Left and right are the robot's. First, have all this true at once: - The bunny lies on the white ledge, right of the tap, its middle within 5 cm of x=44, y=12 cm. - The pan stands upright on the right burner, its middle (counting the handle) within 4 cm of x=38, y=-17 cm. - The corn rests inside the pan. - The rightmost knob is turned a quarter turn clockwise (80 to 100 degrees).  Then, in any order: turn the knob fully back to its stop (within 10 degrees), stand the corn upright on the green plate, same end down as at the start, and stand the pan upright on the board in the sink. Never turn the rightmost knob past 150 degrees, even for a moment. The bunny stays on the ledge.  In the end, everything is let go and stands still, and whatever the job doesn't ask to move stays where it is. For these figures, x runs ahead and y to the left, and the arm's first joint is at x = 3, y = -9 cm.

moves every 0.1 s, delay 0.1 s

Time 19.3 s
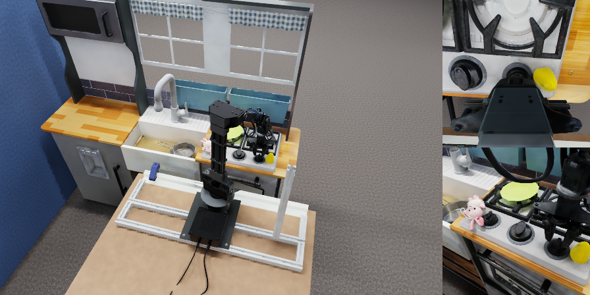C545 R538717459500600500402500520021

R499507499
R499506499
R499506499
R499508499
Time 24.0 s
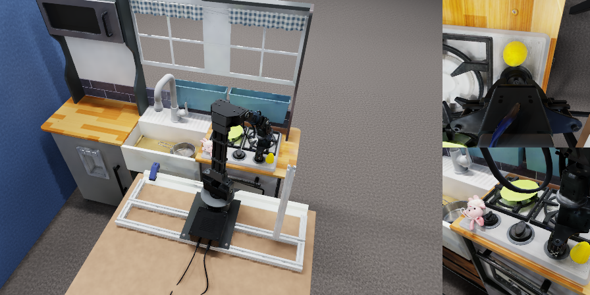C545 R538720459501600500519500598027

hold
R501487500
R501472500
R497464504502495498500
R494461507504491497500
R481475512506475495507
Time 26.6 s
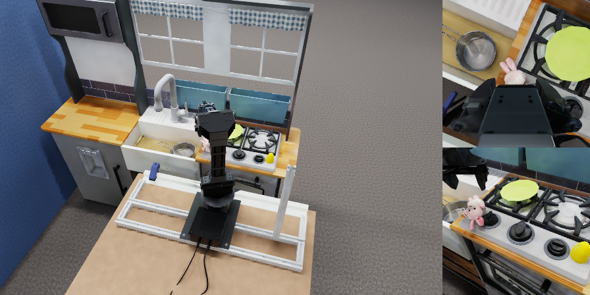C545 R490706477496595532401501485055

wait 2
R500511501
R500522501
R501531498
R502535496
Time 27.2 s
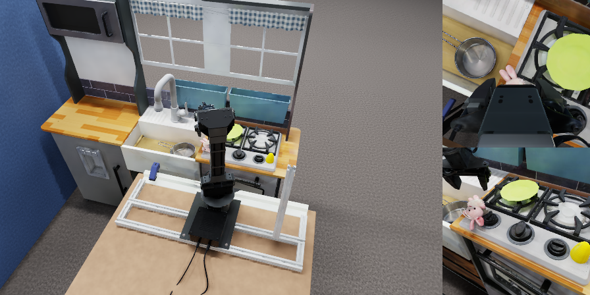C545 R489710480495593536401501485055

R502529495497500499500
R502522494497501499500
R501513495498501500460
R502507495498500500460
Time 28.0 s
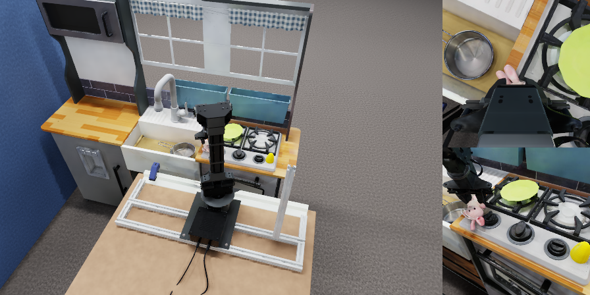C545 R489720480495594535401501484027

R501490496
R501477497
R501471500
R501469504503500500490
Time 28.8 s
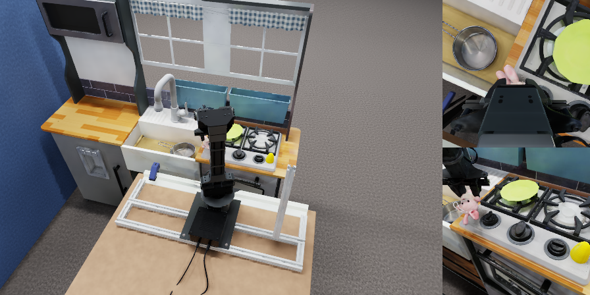C545 R489712477495595530401499484027

R500494503
R500494503
R500496503
R501497502
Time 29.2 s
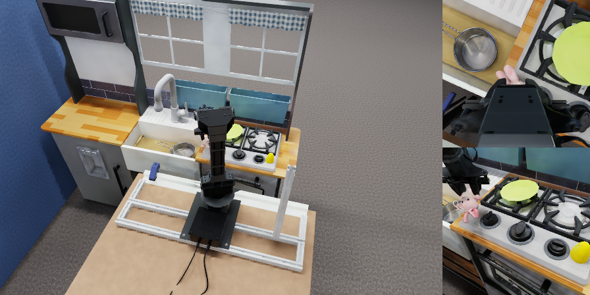C545 R489711477494595531401499484027

hold
hold
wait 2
R496500512501500500490
R492500525
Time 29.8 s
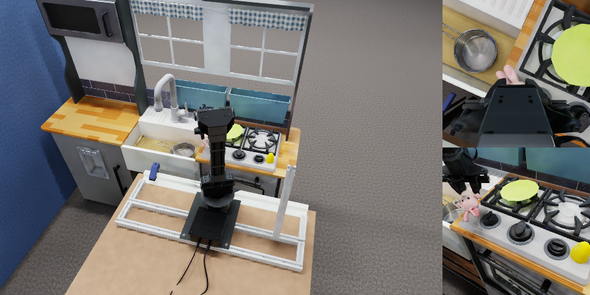C545 R489710479495595532401500484027

R486501541502501500490
R482505551501502500490
R479507556502501500490
R479508557502501500490
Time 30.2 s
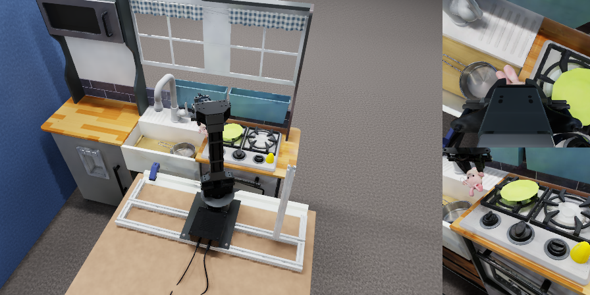C545 R484708497495592538401500487026

R484518546
R488527537
R493533526
R496535518
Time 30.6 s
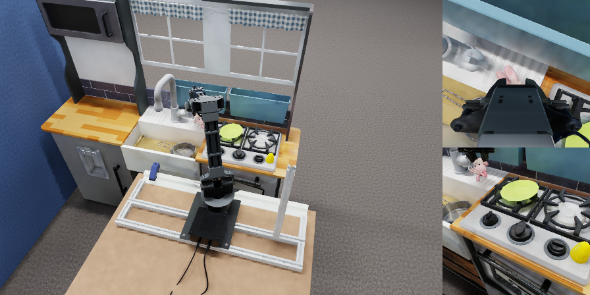C545 R478713516495592540401500487026

R498529511
R498523507
R499514504
R499508501
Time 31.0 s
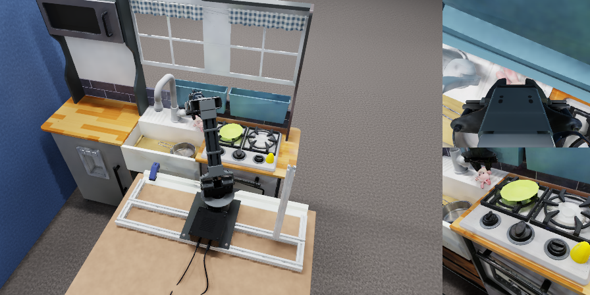C545 R477722520496592538401501487026

R500505500501500500522
R500505500501500500522
R500505499499500500515
R500505498
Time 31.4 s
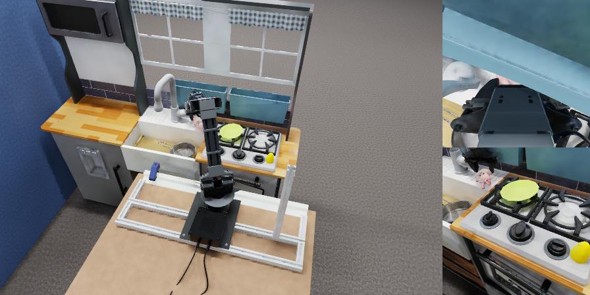C545 R477722521495592540401501487046

R500505498
R500504499
R500503499
hold
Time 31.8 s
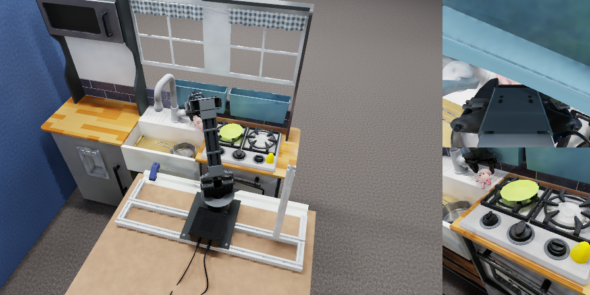C545 R477723521496592539401501487047

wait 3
R500489495
R501477491
R499469485500501501500
R495464481501503501500
R490476482496517507500
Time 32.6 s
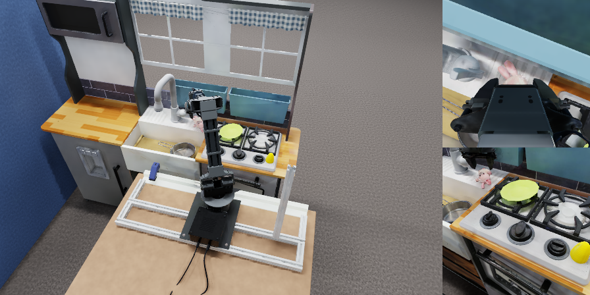C545 R478716517496592539401500490047

R488489485490531513500
R487499486488535515500
R485502487489535515500
R481502488489535516500
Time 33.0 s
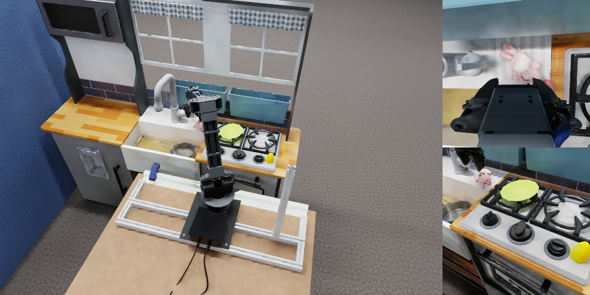C545 R474713510495596527408485535047

R480502487489535516500
R482504487488535515500
R482507486487535515500
R482508486488535515500
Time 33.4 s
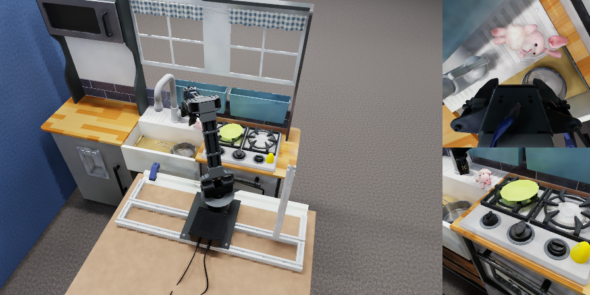C545 R466714505483597519446475580047

R482508484488535515500
R482508484488536516500
R482507485488536516500
R485505487489531514500
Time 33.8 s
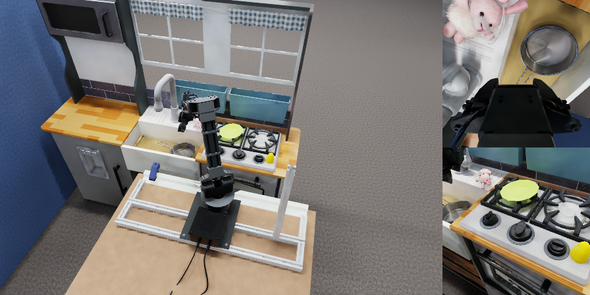C545 R459718500469594514503486599047

R486503488491528512500
R492499493496515507500
R496497497
R498496499
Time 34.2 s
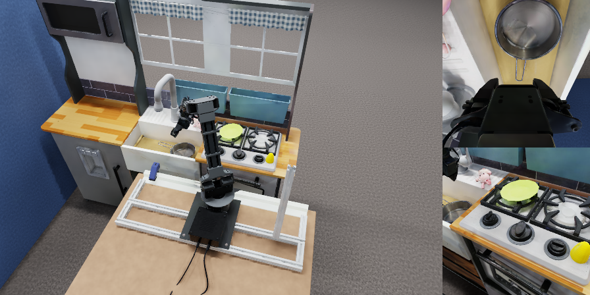C545 R455721496461591514534500594047

R499496500
R499495500
R499496499
R499497499
hold
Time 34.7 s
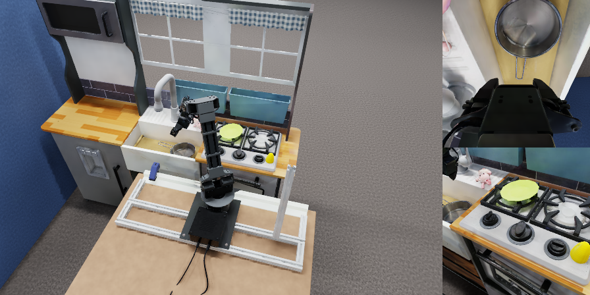C545 R454720496461591515535500594047

hold
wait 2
R495510502
R490522504
R484536505
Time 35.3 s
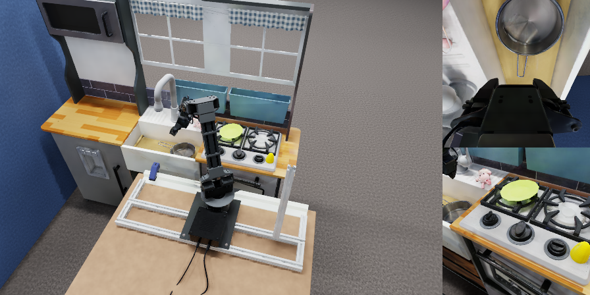C545 R453721497460590517536498593047

R480551506
R481546507
R484539505
R489528505
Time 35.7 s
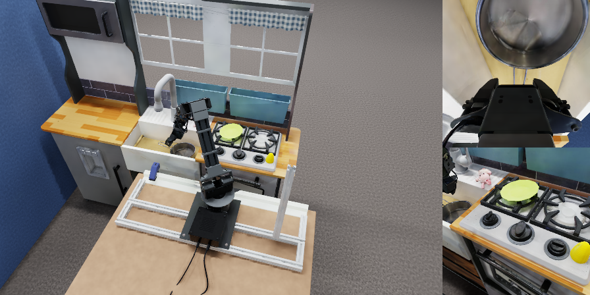C545 R446738498460590515536500593047

R492521504
R496512503500500499460
R498505502500500499460
R499503502500499500468
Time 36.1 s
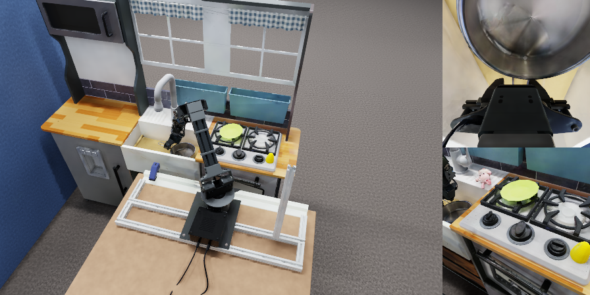C545 R443744499460591515536500593027

R501503502500499500480
R501503502500499499480
R501503502500500500480
R504492500
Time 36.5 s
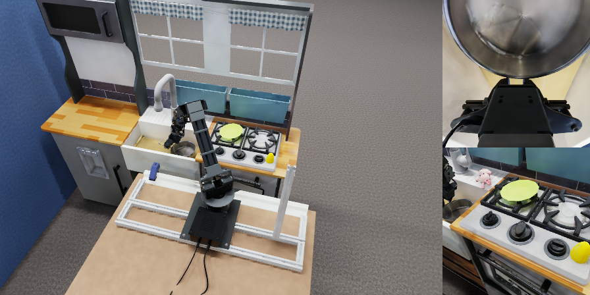C545 R443744499460590515536500593021

R507483496
R505472489500494499490
R502459486501489500490
R501464489502490501490
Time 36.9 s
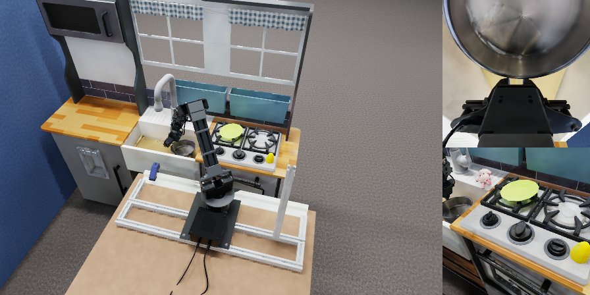C545 R443738497459590512531501595021

R500474491501493500490
R501487493500496499490
R501493498
R502497499
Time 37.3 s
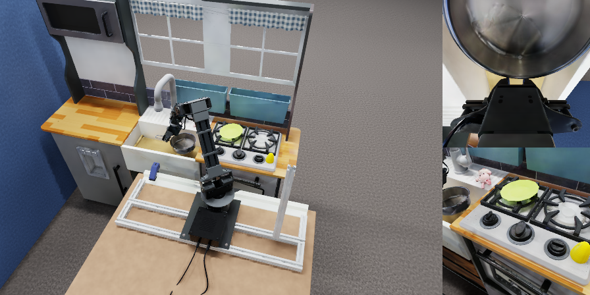C545 R443729494458590510523500597021

R502498498
R502497499
R502497498
R500497499
R501498500
hold
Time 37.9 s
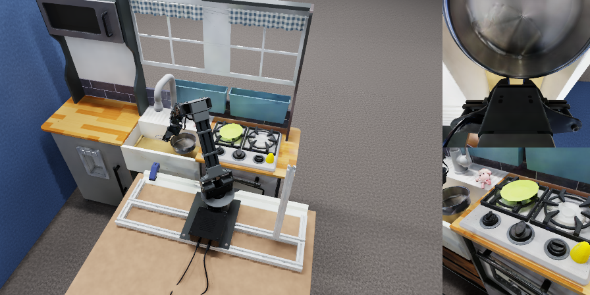C545 R444729494458590510523500597021

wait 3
R501486499500499500490
R502473497500497500490
R507454497501495501490
R512443495501494501490
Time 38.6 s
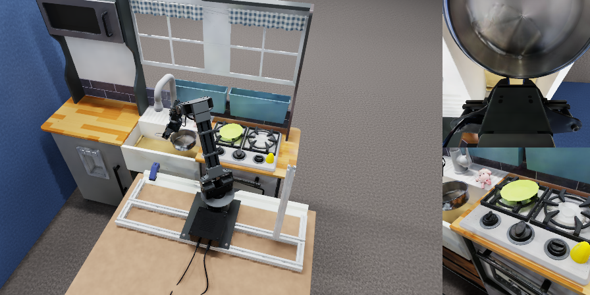C545 R444722492458591506516501599021

R532451495502490501490
R550465493502486501490
R561480494502486501490
R564491491500486500490
